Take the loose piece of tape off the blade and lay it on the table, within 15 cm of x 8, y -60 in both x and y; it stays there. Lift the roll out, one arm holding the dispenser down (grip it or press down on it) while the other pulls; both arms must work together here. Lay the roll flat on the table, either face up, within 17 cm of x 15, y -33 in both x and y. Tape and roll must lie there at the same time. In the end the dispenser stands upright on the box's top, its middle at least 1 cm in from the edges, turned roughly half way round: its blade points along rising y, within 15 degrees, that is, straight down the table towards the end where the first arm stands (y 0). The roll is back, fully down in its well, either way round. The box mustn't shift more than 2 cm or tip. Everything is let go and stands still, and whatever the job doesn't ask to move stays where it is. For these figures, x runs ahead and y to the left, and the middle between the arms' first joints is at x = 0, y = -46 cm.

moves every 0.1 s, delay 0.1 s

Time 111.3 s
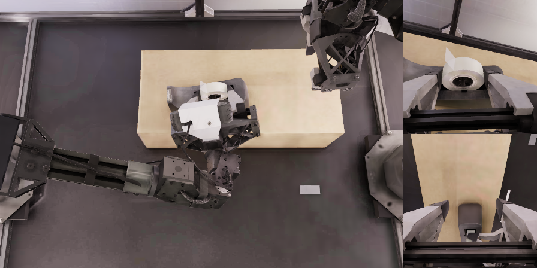C574 R545642323499600499505499400060 L506661323500536593597478508051

hold
hold
hold
hold
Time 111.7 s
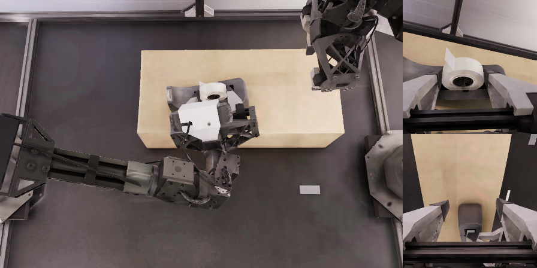C574 R545642323499600499505499400060 L506661323500536593597479508051

hold
hold
hold
L500500499500501500514
L500500499500501500508
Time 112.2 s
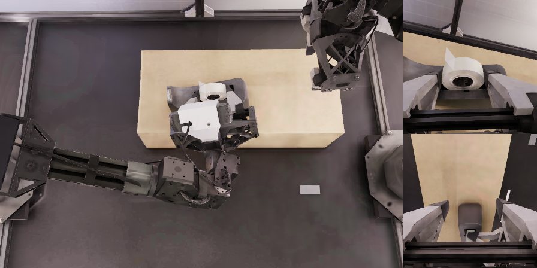C574 R545642323499600499505499400060 L506662323500536593598479508052

L500499499500500499505
L500498499
L501498499
L500498499
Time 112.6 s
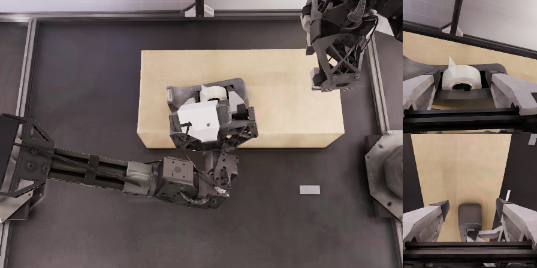C574 R545642323499600499505499400060 L506662323500536593597479508058

L500497499
hold
L501489493
L501479486
L503469475
L505464466
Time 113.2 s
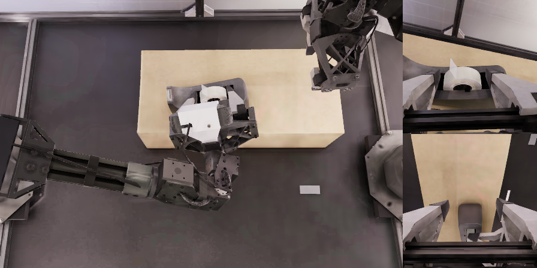C574 R545642323499600499505499400060 L506660321499535594598480509058

L506459455
L506458448
L504471463
L502487480
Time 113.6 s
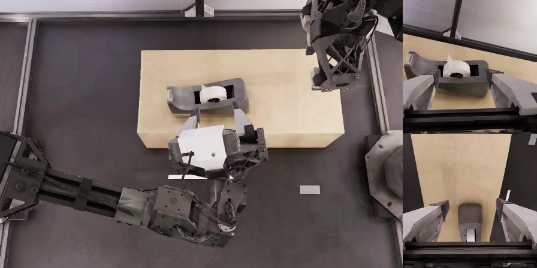C574 R545642323499600499505499400060 L507647307500535594597479508058

L501497496
L501499500
L502499500
L502499500
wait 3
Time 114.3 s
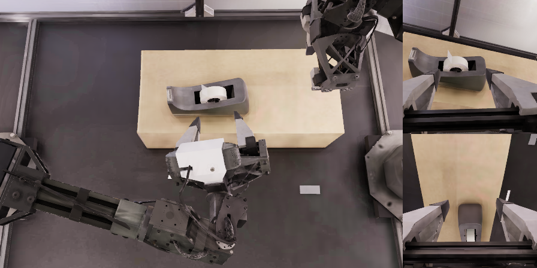C574 R545642323499600499505499400060 L507645304501535594597478507058

hold
hold
hold
hold
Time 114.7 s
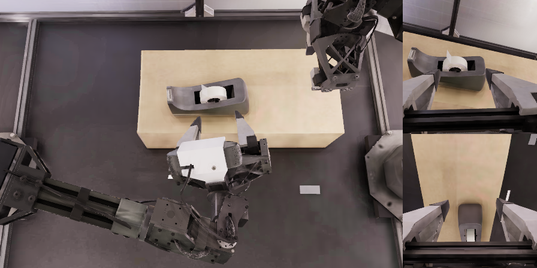C574 R545642323499600499505499400060 L508645304501536593597478508058

hold
hold
hold
hold
